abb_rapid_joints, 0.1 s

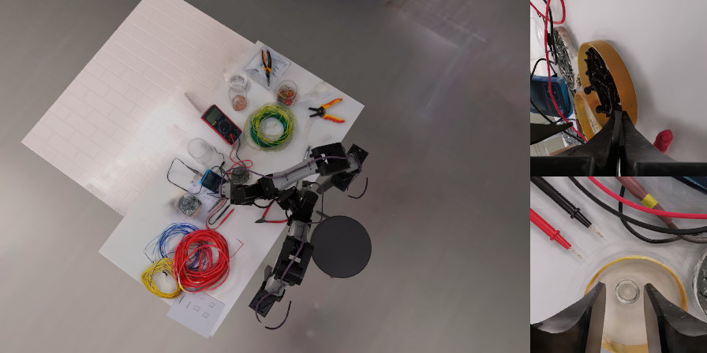R joints 53 118 78 -12 12 14, 321 69 45, 53 37 -76, 56 -83 0, 28. L joints -78 114 47 19 -46 44, 212 -29 23, 80 -31 -51, -52 6 -85, 0. Camera 146 136 1351, 10 -15 -98, -83 -56 0
T_ROB_R: MoveAbsJ [52.9,117.7,78.3,-11.6,11.7,14.2], vmax, fine, tool0;
T_ROB_R: g_MoveTo 27.6;
T_ROB_L: MoveAbsJ [-78.2,113.8,46.8,19.0,-46.4,43.7], vmax, fine, tool0;
T_ROB_L: g_MoveTo 0.0;

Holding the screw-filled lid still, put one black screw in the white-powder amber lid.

T_ROB_R: MoveAbsJ [53.0,113.3,80.6,-27.6,12.8,21.7], vmax, fine, tool0;
T_ROB_R: g_MoveTo 21.9;
T_ROB_L: MoveAbsJ [-77.9,114.4,45.8,18.3,-44.2,43.4], vmax, fine, tool0;
